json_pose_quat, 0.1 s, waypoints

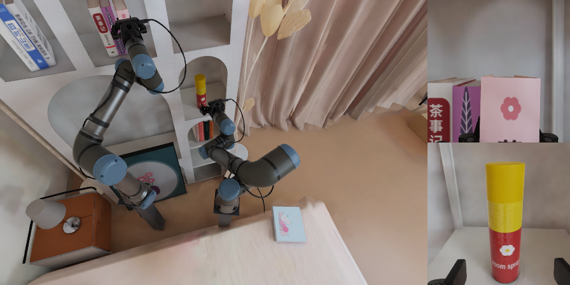R 488 -143 1193, 86 43 -26, 45 -89 0, 88. L 416 192 1707, 86 48 14, 49 -87 0, 44. Camera -476 -264 2142, 57 5 -82, 9 -100 0
{"right": {"position": [0.488, -0.143, 1.193], "rotation": [0.138, -0.772, -0.184, -0.592], "gripper": 0.088}, "left": {"position": [0.416, 0.192, 1.707], "rotation": [0.190, -0.636, -0.166, -0.730], "gripper": 0.044}}

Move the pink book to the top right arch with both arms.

{"right": {"position": [0.488, -0.143, 1.192], "rotation": [0.139, -0.770, -0.181, -0.595]}, "left": {"position": [0.405, 0.185, 1.727], "rotation": [0.188, -0.636, -0.168, -0.730], "gripper": 0.003}}
